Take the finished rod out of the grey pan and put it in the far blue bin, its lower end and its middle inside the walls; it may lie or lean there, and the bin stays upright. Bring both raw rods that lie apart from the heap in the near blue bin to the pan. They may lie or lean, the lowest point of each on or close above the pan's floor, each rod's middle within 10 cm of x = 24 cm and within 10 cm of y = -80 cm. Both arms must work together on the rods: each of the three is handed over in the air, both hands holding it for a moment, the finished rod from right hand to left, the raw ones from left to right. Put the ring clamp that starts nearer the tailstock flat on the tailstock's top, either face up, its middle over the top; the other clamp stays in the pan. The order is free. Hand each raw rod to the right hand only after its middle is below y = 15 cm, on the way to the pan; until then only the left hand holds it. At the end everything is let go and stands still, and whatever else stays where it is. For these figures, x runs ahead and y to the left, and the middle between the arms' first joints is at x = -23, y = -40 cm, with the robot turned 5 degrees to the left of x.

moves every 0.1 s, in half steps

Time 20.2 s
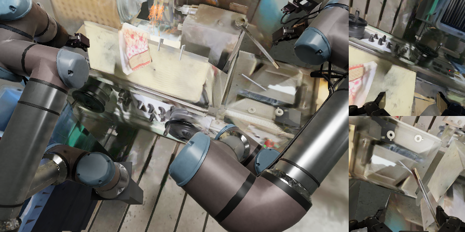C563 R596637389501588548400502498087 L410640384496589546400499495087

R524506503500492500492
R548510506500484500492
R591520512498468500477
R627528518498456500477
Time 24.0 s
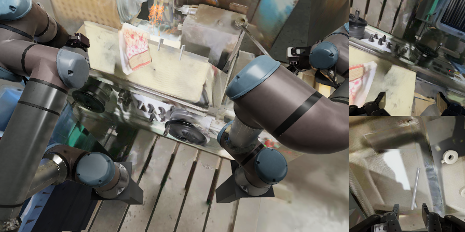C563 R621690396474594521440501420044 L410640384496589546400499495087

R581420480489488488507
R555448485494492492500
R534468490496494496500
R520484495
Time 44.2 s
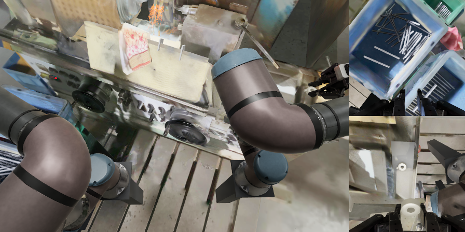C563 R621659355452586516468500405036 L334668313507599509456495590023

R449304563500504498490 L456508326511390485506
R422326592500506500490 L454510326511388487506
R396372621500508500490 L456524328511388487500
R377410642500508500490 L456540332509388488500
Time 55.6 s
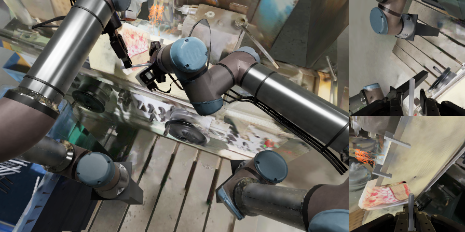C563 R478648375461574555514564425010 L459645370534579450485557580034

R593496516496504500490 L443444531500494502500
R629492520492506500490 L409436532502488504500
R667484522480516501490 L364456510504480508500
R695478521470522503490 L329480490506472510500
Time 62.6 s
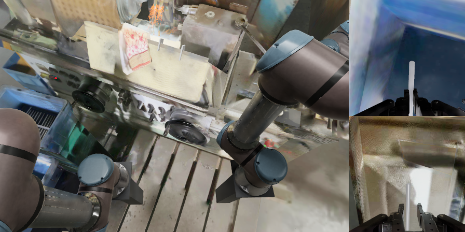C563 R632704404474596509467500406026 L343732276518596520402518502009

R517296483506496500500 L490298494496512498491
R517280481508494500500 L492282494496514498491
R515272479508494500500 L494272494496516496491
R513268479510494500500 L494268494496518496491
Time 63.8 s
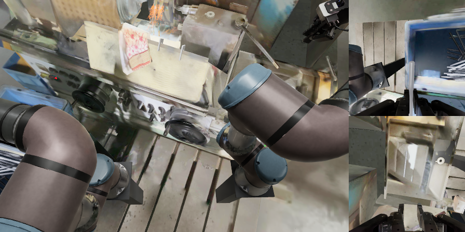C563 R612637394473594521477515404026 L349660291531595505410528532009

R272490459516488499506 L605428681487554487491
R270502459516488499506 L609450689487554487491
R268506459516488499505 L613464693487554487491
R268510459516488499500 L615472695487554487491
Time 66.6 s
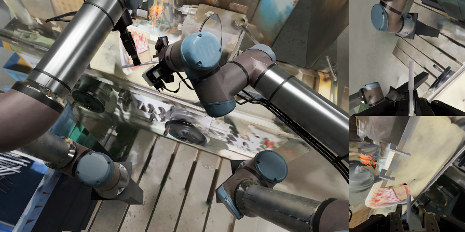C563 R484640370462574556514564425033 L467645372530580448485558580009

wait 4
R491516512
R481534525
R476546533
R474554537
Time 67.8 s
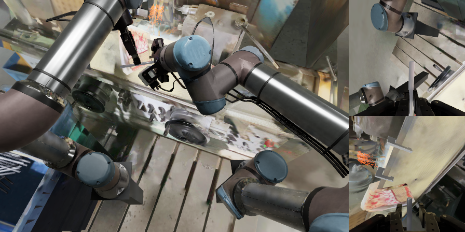C563 R479647375462573556514565425033 L467645372530580448485558580009

R500508504500500500467
R500506502
R500506502498500500476
R500506500498500500490
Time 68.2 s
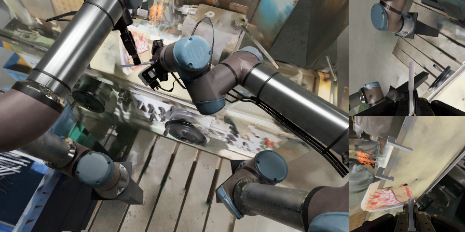C563 R479647376461573556514565425010 L467645372530580448485558580009

R502506500498500500490
R502506500498500500490
R502506500
R502506500
R502504500
R502504500
R502504500
R502504500
R502504500
R502504500 L500498500500500500525
R502504500 L500498500500500500525
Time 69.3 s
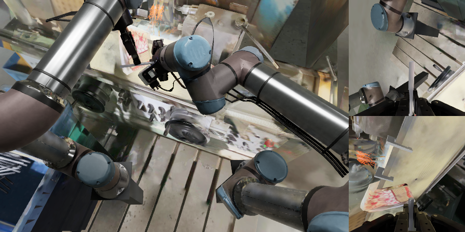C563 R479647376461573556514565425010 L467645372530580448485558580009

R502504500 L500498500500500500525
R502504500 L498496500500500500525
R524502503 L486484509502500500519
R548502508 L477470517502500500505
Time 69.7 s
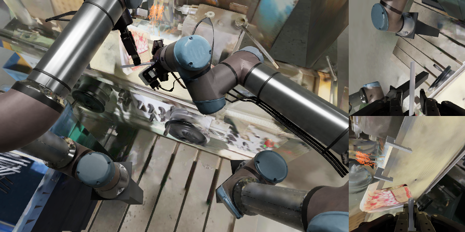C563 R480648376461574556514564425010 L467644373531580448485558580034

R591498514496502500490 L459450530
R625494518492506500490 L446434541
R663486518480514501490 L440426545
R689480517470522503490 L436422545
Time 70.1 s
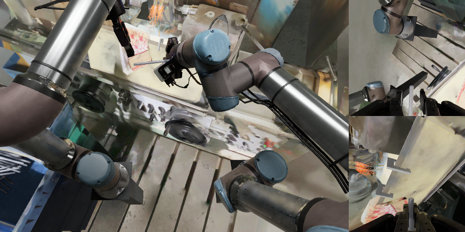C563 R494647378463576554512561422010 L462637377531580449485557581034

R707472514460530504490 L446434539
R717466512452534504490 L453444532
R721462510450536504490 L467464522
R723460507448538506490 L479478515
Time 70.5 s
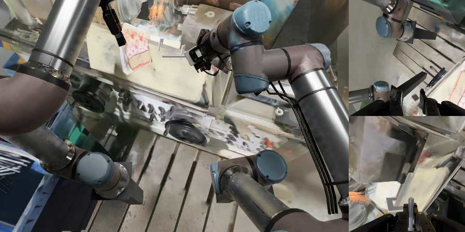C563 R520644381469585543500545411010 L456630380531580448485558580034

R723462505452536506490 L488488509
R723464505454534506490 L490494508
R723468505460530506490 L492496510
R725472505464526506490 L492496510
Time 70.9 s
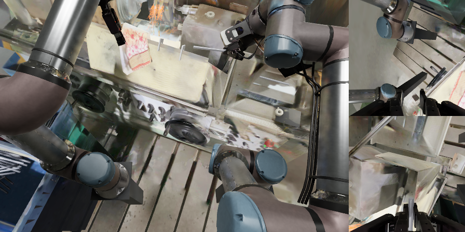C563 R547640382472591530486527405010 L456630380531580449485558580034

R725478507470522503490 L490494508
R727482507474520503490 L490496508
R727486507478516503490 L490498510
R729490507480514503490 L492498510
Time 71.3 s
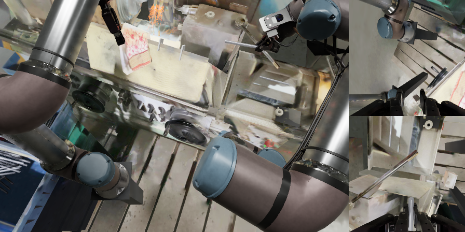C563 R574638384473594521478516404010 L456629380531580448485558580034

R729492507482512503490 L492498510
R731494509484512501490 L490496510
R729504509484512501490 L490496508
R729514509486512501490 L492498510
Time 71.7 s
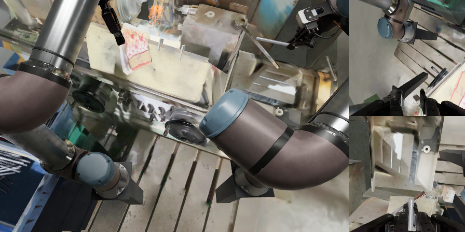C563 R601638385474595516473509404010 L456629380531579448486558580034

R717546512486510501490 L492498510
R707574512486510501490 L492498510
R671620514488508501490 L490496510
R639654515490508500490 L490496510
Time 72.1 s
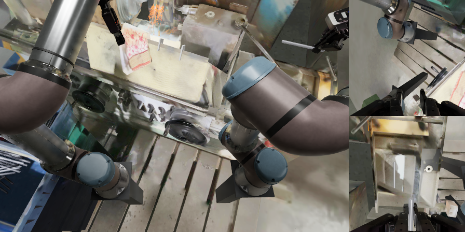C563 R626646387474596512469503405010 L456629380531580448485558580034

R589686516492506500490 L492498510
R551708514494504500490 L492500510
R517718513 L492498510
R495724512 L490496510
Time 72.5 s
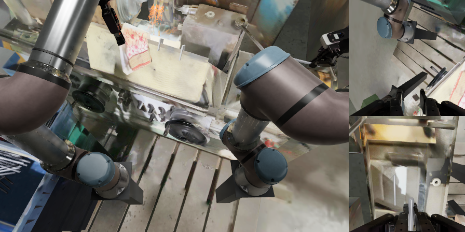C563 R634670389474596510467500406010 L456629380531580448485558580034

R480726511 L490498510
R473726511 L492498510
R473710511 L492500510
R472696509 L492498510
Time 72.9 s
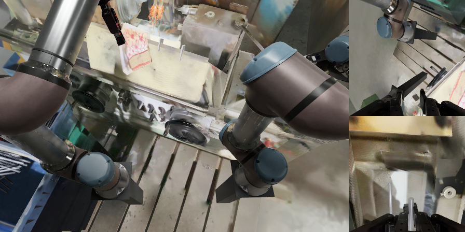C563 R632696390474596509467500406010 L456629380531580448485558580034

R476660507 L490496510
R482632507 L490498510
R486596505 L492498510
R492570502 L492500510
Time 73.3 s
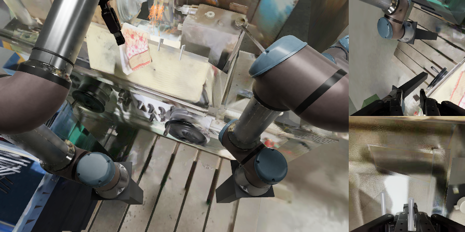C563 R630713391474596509467500406010 L456629380531580448485558580034

R494544502 L492500510
R496526500 L490498510
R498514500 L490498510
R498508500 L492498510
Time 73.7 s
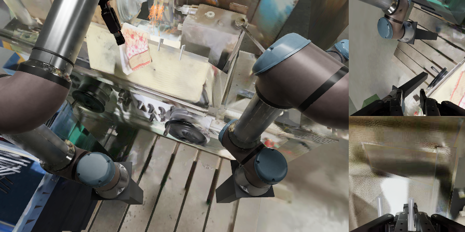C563 R629717391474596509467500406010 L456629380531580448486558580034

R498504502 L492500510
L492500510
L490498510
L490498510
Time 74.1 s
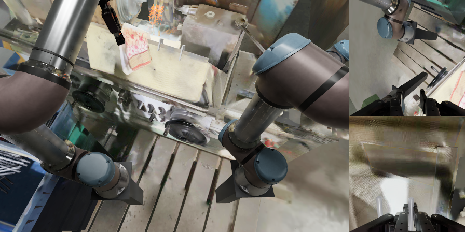C563 R629718391474596509467500406010 L456629380531580448486558580034

L492500510
L492500510
L492500510
L490498510
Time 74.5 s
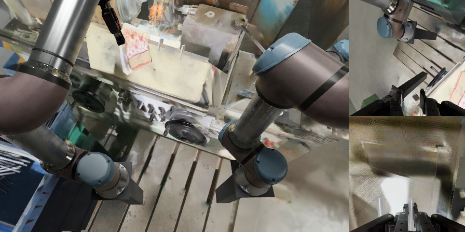C563 R629718391474596509467500406010 L456629380531580448485558580034

L490498510
L492500510
L492500510
L492500510
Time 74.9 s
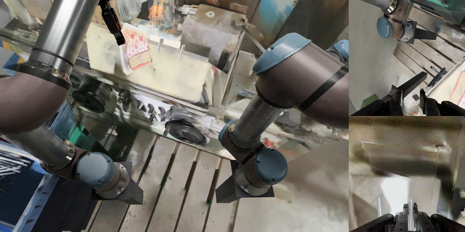C563 R629718391474596509467500406010 L456629380531580448485558580034

L490498510
L490498510
L492500510
L492500510
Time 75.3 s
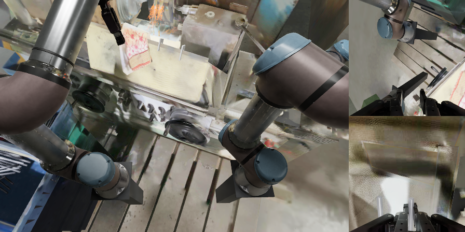C563 R629718391474596509467500406010 L456629380531580448485558580034

L492500510
L490498510
L490498510
L492500510
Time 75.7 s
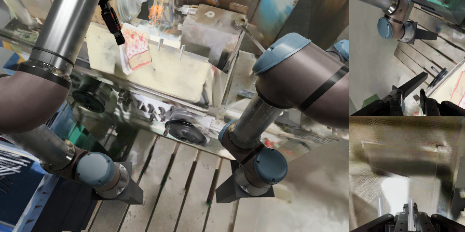C563 R629718391474596509467500406010 L456629380531580448486558580034

L492500510
L492500510
L490498510
L490498510
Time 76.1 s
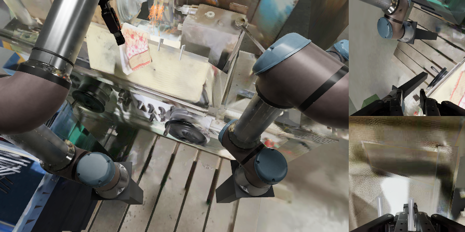C563 R629718391474596509467500406010 L456629380531580448486558580034

L492500510
L492500510
L492500510
L490498510
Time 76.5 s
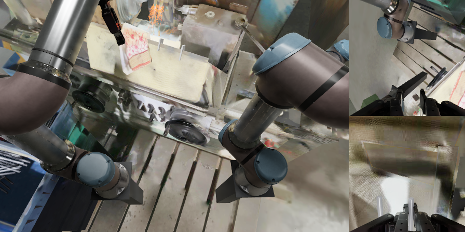C563 R629718391474596509467500406010 L456629380531580448485558580034

L490498510
L492500510
R502498500500500500518 L492500510
R502498500500500500518 L492500510
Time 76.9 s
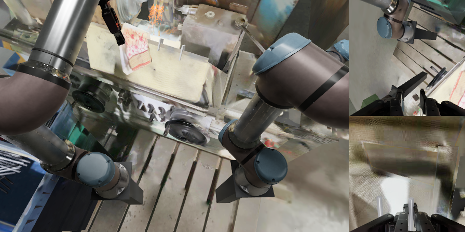C563 R629718391474596509467500406010 L456629380531580448485558580034

R502498500500500500518 L490498510
R502496500500500500518 L490498510
R502470500500500500519 L492500510
R502446500 L492500510
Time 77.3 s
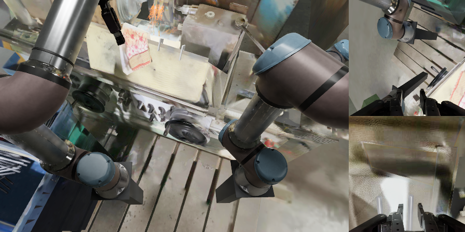C563 R629717391474596509467500406028 L456629380531580448485558580034

R510400496502500500513 L492500510
R518362493502500500513 L490498510
R525342489502500500525 L490498510
R529334487500500500524 L492500510
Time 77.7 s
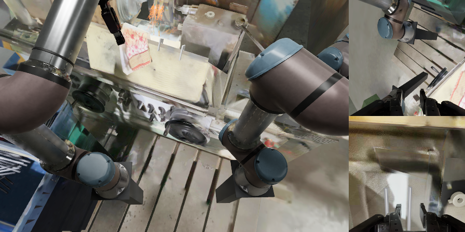C563 R631703390474596509467500406038 L456629380531580448486558580034

R527356487500500500525 L492500510
R523380489500500500519 L492500510
R516418491500500500513 L490498510
R510450494500500500506 L490498510
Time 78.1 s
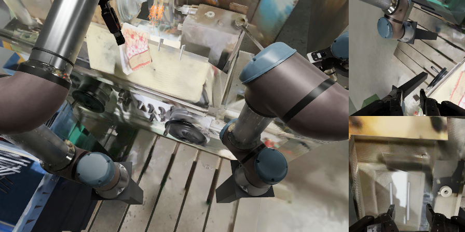C563 R634688389473596509467500406059 L456629380531580448486558580034

R506472498 L492500510
R502486498 L492500510
R502492500 L492500510
R500496500 L490498510
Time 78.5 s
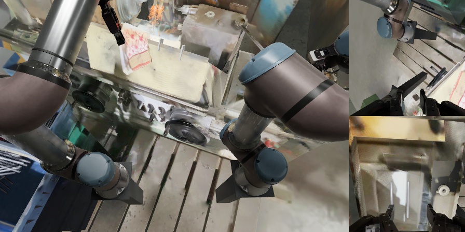C563 R635686389473596509467500406060 L456629380531580448485558580034

L490498510
L492500510
L492500510
L492500510
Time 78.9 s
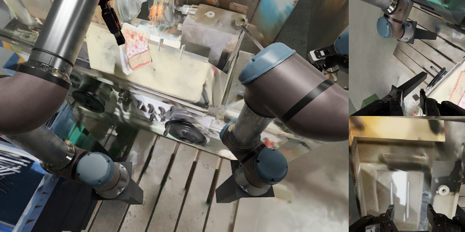C563 R635685389473596509467500406060 L456629380531580448485558580034

L490498510
L490498510
L492500510
L492500510
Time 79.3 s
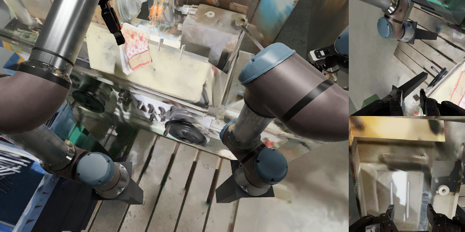C563 R635685389473596509467500406060 L456629380531580448485558580034

L492500510
L490498510
L490498510
L492500510
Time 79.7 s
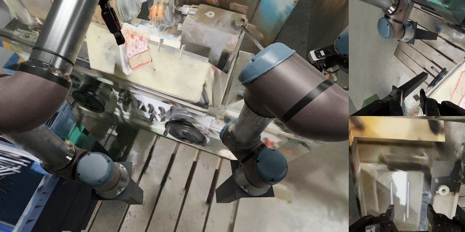C563 R635685389473596509467500406060 L456629380531580448486558580034

L492500510
L492500510
L490498510
L490498510
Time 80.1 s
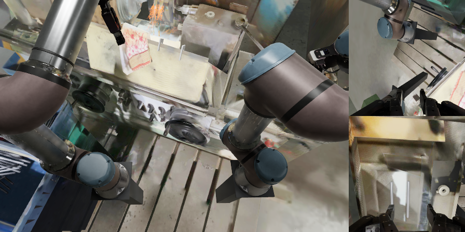C563 R635685389473596509467500406060 L456629380531580448485558580034

L492500510
L492500510
L492500510
L490498510
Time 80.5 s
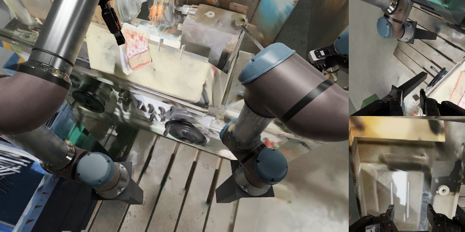C563 R635685389473596509467500406060 L456629380531580448485558580034

L490498510
L492500510
L492500510
L492500510
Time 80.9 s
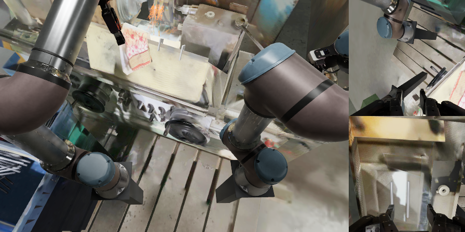C563 R635685389473596509467500406060 L456629380531580448485558580034

L490498510
L490498510
L492500510
L492500510
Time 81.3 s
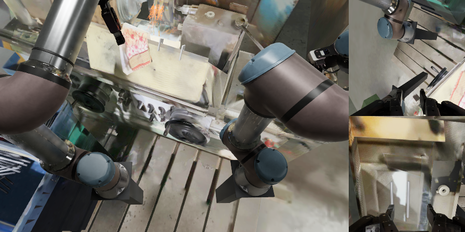C563 R635685389473596509467500406060 L456629380531580448485558580034

L492500510
L490498510
L490498510
L492500510
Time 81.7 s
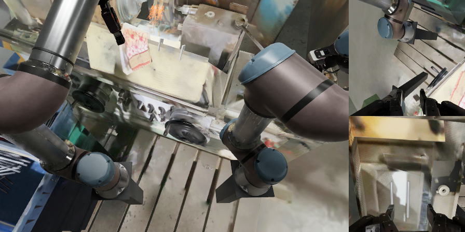C563 R635685389473596509467500406060 L456629380531580448486558580034

L492500510
L492500510
L490498510
L490498510
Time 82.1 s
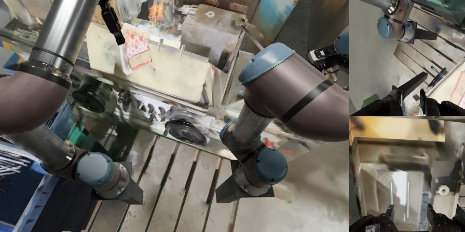C563 R635685389473596509467500406060 L456629380531580448486558580034

L492500510
L492500510
L492500510
L490498510
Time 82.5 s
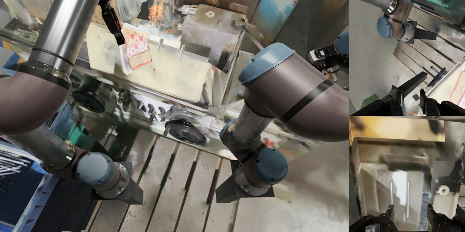C563 R635685389473596509467500406060 L456629380531580448485558580034

L490500510
L492500510
L492502510
L492500510
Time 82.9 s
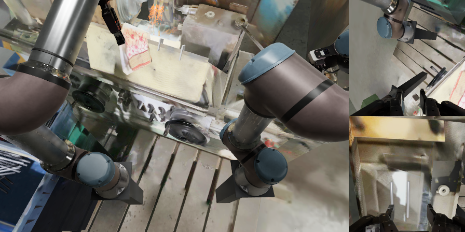C563 R635685389473596509467500406060 L456629380531580448485558580034

L490498510
L490498510
L492500510
L492500510
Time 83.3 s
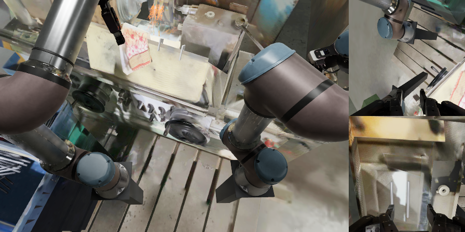C563 R635685389473596509467500406060 L456629380531580448485558580034

L492500510
L490498510
L490500510
L492500510
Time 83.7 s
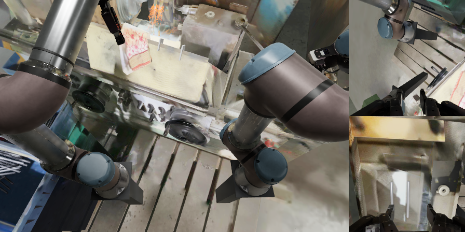C563 R635685389473596509467500406060 L456629380531580448486558580034

L492502510
L492500510
L490498510
L490498510
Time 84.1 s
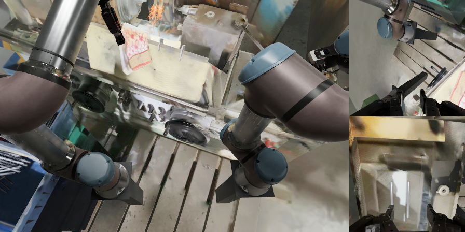C563 R635685389473596509467500406060 L456629380531580448486558580034

L492500510
L492502510
L492500510
L490498510
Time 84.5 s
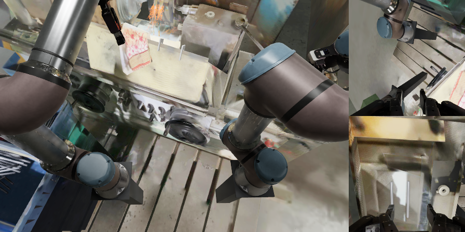C563 R635685389473596509467500406060 L456629380531580448485558580034

L490500510
L492500510
L492502510
L492500510
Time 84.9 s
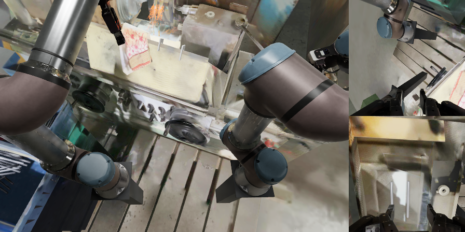C563 R635685389473596509467500406060 L456629380531580448485558580034

L490498510
L490498510
L492500510
L492502510
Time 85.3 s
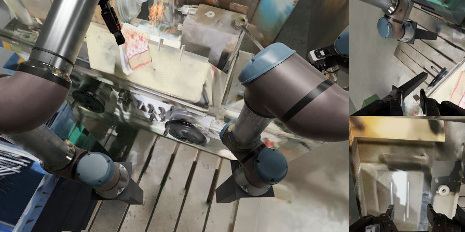C563 R635685389473596509467500406060 L456629380531580448485558580034

L492500510
L490500510
L490500510
L492500510
